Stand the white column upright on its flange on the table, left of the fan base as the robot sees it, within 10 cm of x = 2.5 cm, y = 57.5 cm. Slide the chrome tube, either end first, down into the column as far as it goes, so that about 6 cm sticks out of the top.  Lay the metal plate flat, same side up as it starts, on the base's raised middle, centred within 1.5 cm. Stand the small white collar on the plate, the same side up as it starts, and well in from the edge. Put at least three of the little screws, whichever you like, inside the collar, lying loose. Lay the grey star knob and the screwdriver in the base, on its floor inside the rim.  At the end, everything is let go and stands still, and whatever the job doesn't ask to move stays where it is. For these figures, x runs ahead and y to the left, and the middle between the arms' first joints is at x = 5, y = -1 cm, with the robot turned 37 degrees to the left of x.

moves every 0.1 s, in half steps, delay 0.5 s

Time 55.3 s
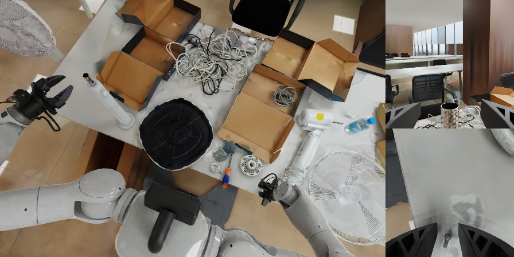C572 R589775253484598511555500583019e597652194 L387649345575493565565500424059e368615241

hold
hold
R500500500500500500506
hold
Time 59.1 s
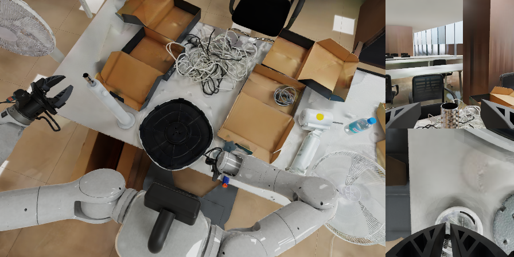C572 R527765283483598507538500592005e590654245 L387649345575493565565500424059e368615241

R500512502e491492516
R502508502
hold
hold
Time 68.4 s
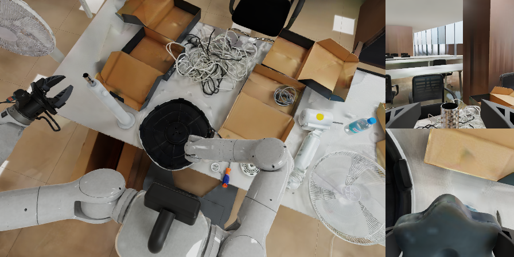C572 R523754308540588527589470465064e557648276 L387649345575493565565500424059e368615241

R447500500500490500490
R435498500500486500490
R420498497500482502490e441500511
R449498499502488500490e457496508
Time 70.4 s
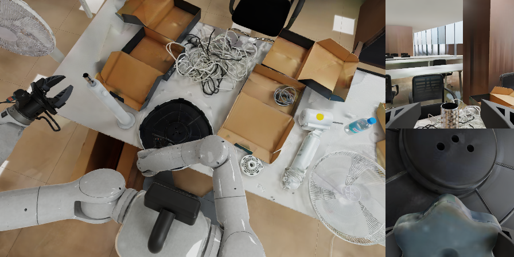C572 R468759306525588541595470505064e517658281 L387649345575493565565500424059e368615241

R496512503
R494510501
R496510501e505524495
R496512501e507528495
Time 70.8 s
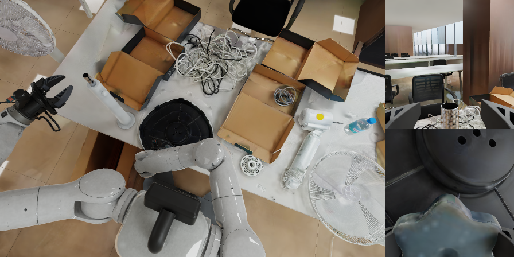C572 R465763306525588541595470506064e515663280 L387649345575493565565500424059e368615241

R500512500
R498504502
hold
hold
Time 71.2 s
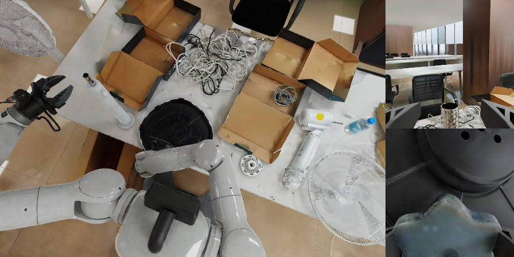C572 R465766306525587542595470507064e514666279 L387649345575493565565500424059e368615241

hold
R498500502500498500519
R498500502500498500519
R498500500500500500516
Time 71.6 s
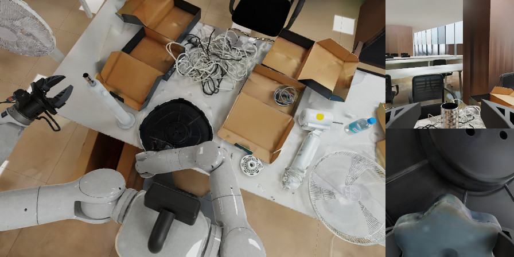C572 R465767306525588541595470506064e515669278 L387649345575493565565500424059e368615241

hold
hold
hold
hold
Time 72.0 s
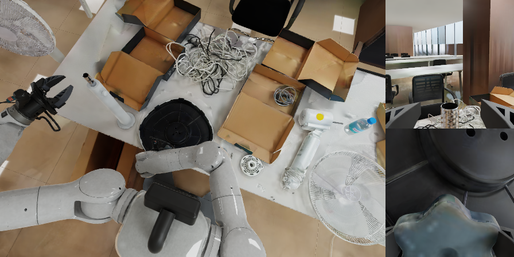C572 R465767306525588541595470506079e515669278 L387649345575493565565500424059e368615241

R494476491
R490452481
R508432476501502504468
R534424475499504506468
R557456477495506507481
R562488474495508507500
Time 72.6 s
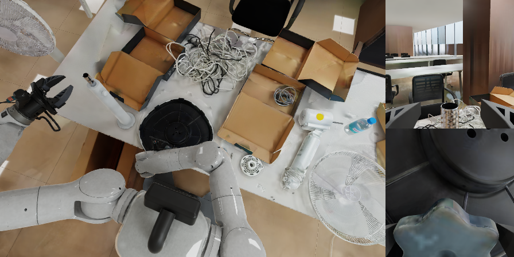C572 R465766305525587541595470506082e516667279 L387649345575493565565500424059e368615241

R568502469495508507500e560464503
R543500480497504505500e531460504
R548498483496504503500
R556500475495506507500
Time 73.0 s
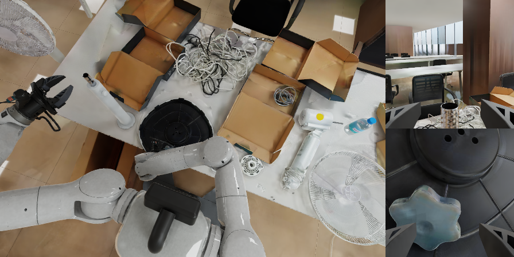C572 R470753300523589540596473504051e523660281 L387649345575493565565500424059e368615241

R572502470495508507500
R545502481497506505500e530464496
R545502479497506505500e526460495
R557498477499506504500
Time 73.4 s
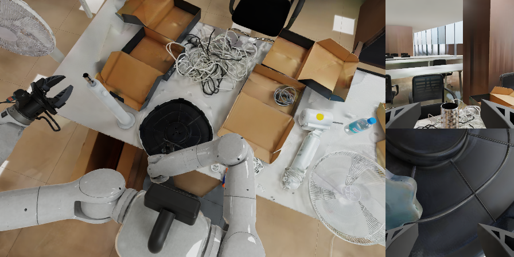C572 R480754295521591536597477500051e534654282 L387649345575493565565500424059e368615241

R571502468495508507500
R545500481497504505500
R547500481497506505500
R554500476497508507500
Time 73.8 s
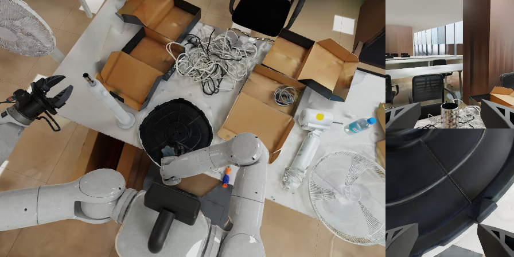C572 R490754291518593533598482496051e544650280 L387649345575493565565500424059e368615241

R569502469495510507500
R545500479497506505500
R547500479497506505500
R554500474495506507500
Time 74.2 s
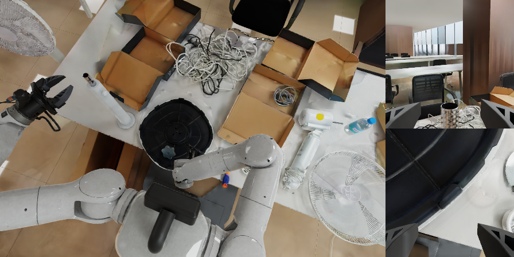C572 R501754286515594530599486493051e555646276 L387649345575493565565500424059e368615241

R569502469495508507500
R543500482497506505500
R547500477497508505500
R556500473495508507500
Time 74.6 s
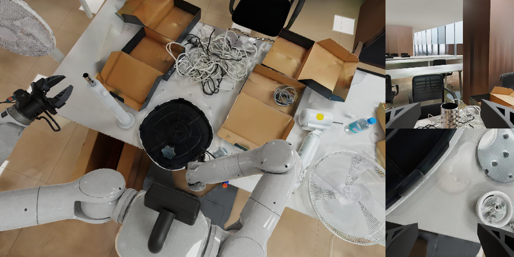C572 R512755281513596527599490488051e566644270 L387649345575493565565500424059e368615241

R566502470495508505500
R543500482499506504500
R535500481497506505500
R534500484497504505500
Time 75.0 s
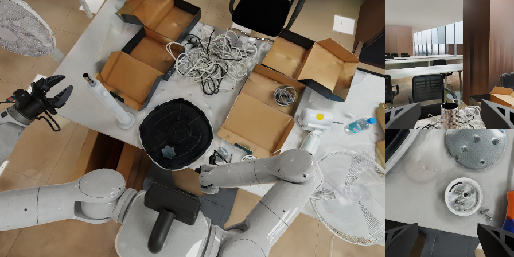C572 R523755277510597524598494483051e576640262 L387649345575493565565500424059e368615241

R532500486499504504500
R524498487498504502500
R520498488
R515500491498502502500e515500473
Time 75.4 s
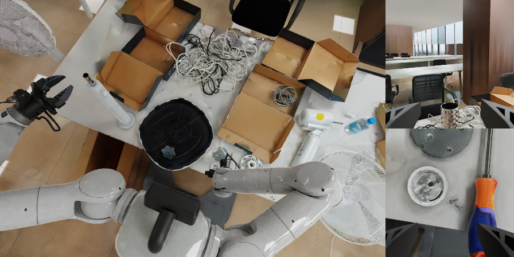C572 R533756272507598520598497479051e584637252 L387649345575493565565500424059e368615241

R511500494e515502473
R509500496500502502500
R511500496500502502500
R511498496
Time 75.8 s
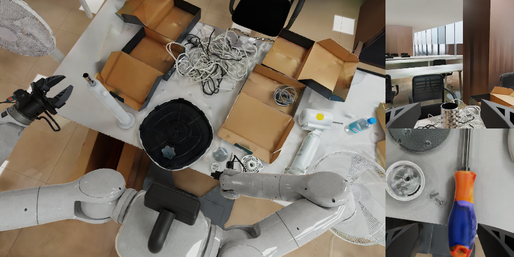C572 R539756269506598519597498477051e588635246 L387649345575493565565500424059e368615241

R509498496500502502500
R506500497
hold
hold
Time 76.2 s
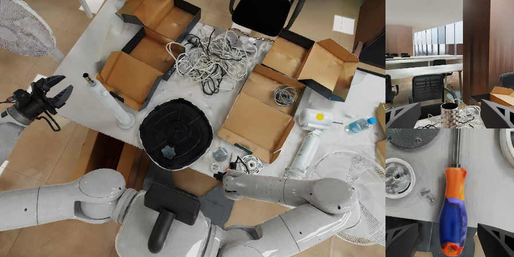C572 R541756268505598518597499476051e591635242 L387649345575493565565500424059e368615241

hold
hold
R499518506500502500500
R500540512500504500500
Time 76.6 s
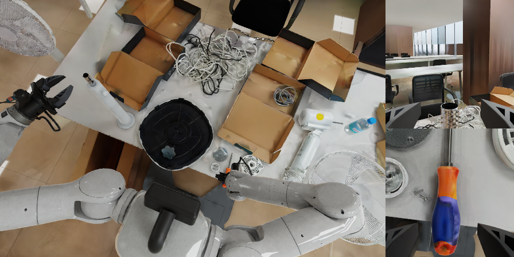C572 R543756267505598518597500475051e591636240 L387649345575493565565500424059e368615241

R503550514500504500500
R502546510
R501538508500504500500
R501532508
R501520506
R501516504
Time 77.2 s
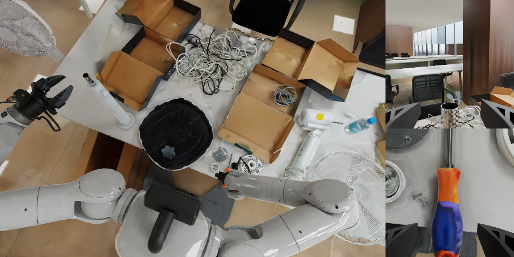C572 R543762269505598518596500473051e591639243 L387649345575493565565500424059e368615241

R499516504
R500516502
R500512502
R500512502
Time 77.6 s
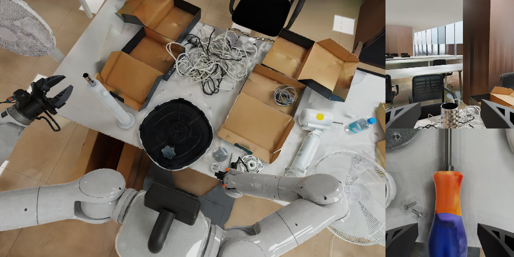C572 R543769270505598518596500471051e589644246 L387649345575493565565500424059e368615241

R501512504
R501512504
R499510504
R498506502500500500460
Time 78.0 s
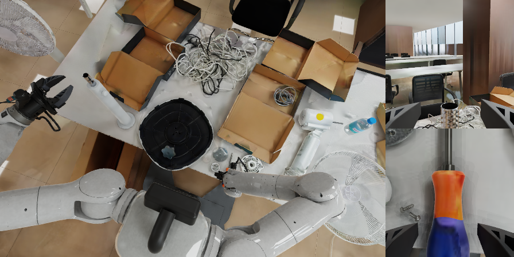C572 R543772270505598518596500471051e589646247 L387649345575493565565500424059e368615241

R500502502500500500460
R500500502500500500464
R500500502500500500468
R500500502500500500468
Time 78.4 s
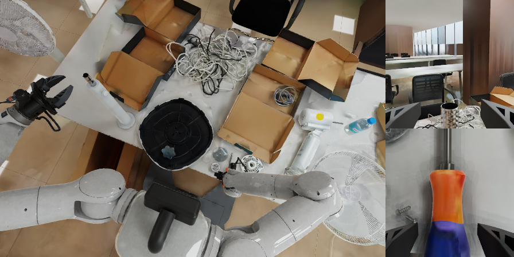C572 R543774270505598517596500471051e588648248 L387649345575493565565500424059e368615241

R500500502500500500468
hold
hold
hold
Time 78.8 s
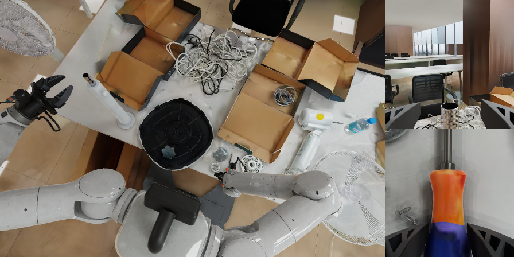C572 R543774270505598517596500471033e589646248 L387649345575493565565500424059e368615241

hold
R500452500
R500404500
R481418518
R463456533
R452480546
R449490552
R447494553
R462494538
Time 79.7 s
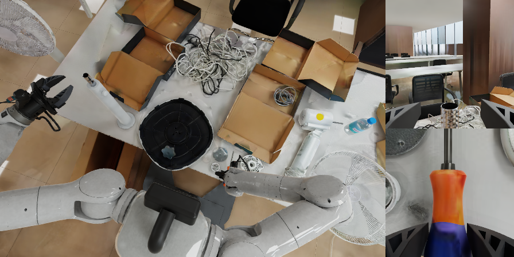C572 R542761272505598517596500471033e589641246 L387649345575493565565500424059e368615241

R464498537e479518528
R457500543e472524536
R446500551
R462500536
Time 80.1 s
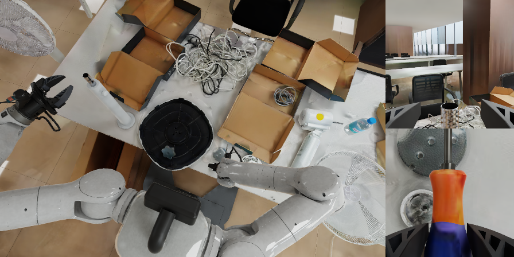C572 R532758282505598517596500471033e584640253 L387649345575493565565500424059e368615241

R464500535
R457500543
R449500552
R464500535e479532518
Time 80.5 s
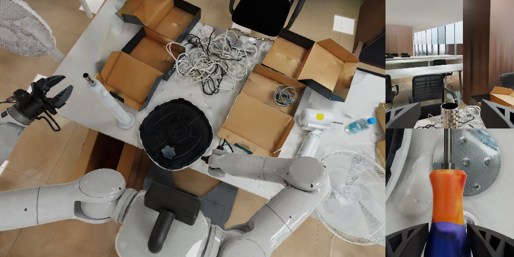C572 R523758290505598517596501471033e578643260 L387649345575493565565500424059e368615241

R464500535e480536514
R455502543
R447500553
R462500536
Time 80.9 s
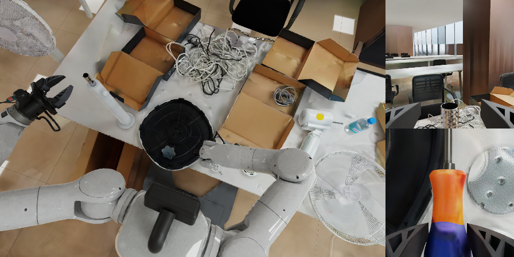C572 R515758299505598517596501471033e572647267 L387649345575493565565500424059e368615241

R472518526e477540508
R477536520e479552506
R479538516
R483528517
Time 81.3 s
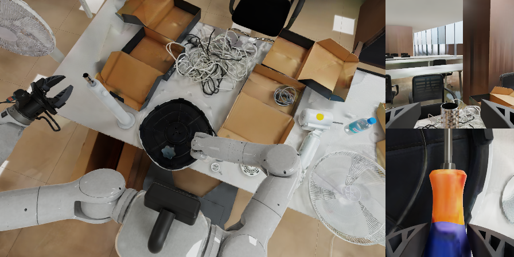C572 R506758308505598517596501471033e565653271 L387649345575493565565500424059e368615241

R486524513
R491516508
R496516503e495524497
R498516500e499524494
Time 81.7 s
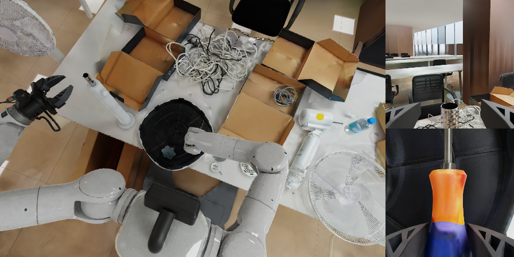C572 R501763313505598517596500471033e560659274 L387649345575493565565500424059e368615241

R499516496
R502512500
R500512500
R500512500
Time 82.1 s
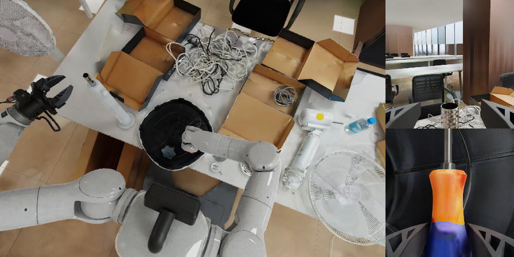C572 R499767316505598518596501472033e556662275 L387649345575493565565500424059e368615241

R500512500
R500508498
R502504498
R502502498
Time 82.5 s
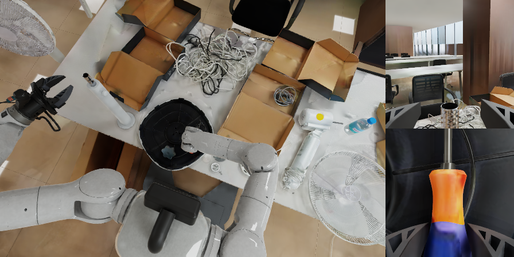C572 R499770315505598518596501471033e556665274 L387649345575493565565500424059e368615241

hold
hold
R500502498500500500521
R500502498500500500521
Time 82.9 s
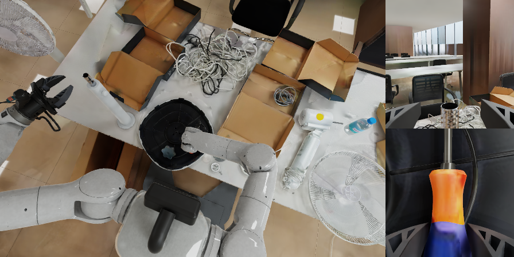C572 R499771316505598517596501471033e555666274 L387649345575493565565500424059e368615241

R500500500500500500518
hold
hold
hold
hold
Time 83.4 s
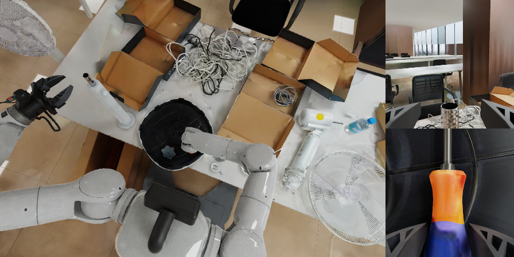C572 R499771316505598518596501471050e555666274 L387649345575493565565500424059e368615241

R500474500
R500448500
R516430485502492500467
R532424466500482500467
R547456455500476500479
R550488452502476500500
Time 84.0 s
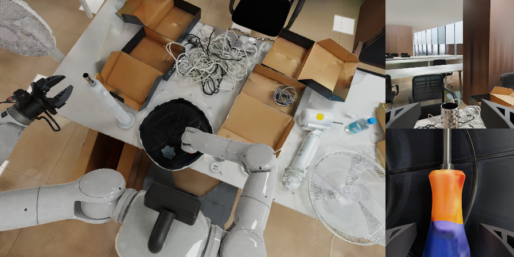C572 R499770315505598517596500471053e557664274 L387649345575493565565500424059e368615241

R549506446498478498500
R547506447498476498500e550492462
R549504448500474500500e551492456
R547506447498478500500
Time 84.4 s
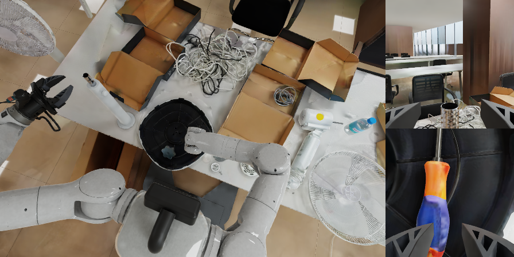C572 R504757310502598519598501482021e565657271 L387649345575493565565500424059e368615241

R547504448500478500500
R549506446500476500500
R549506446498478498500
R547504448498476500500
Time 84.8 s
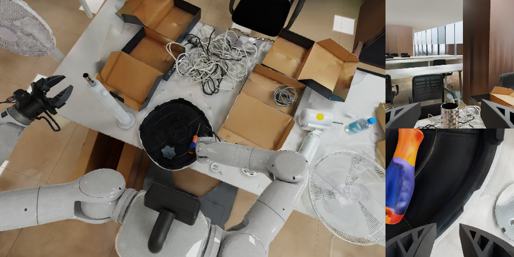C572 R513758299499598519600500501020e575653263 L387649345575493565565500424059e368615241

R547504448500476500500
R546506451500480498500
R527504469498488500500
R524502475498490500500
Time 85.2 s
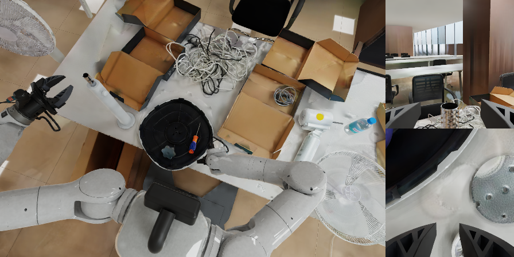C572 R523759289496598518598500518020e584650254 L387649345575493565565500424059e368615241

R524502477500488500500
R524502475500490500500
R519502480500492500500
R515502483500494498500
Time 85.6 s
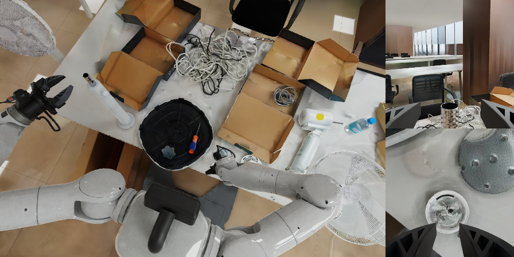C572 R530760280493598517594501533020e590647245 L387649345575493565565500424059e368615241

R512500488500496498500
R508500490500496500500
R508500490500496500500
R508500490500496500500
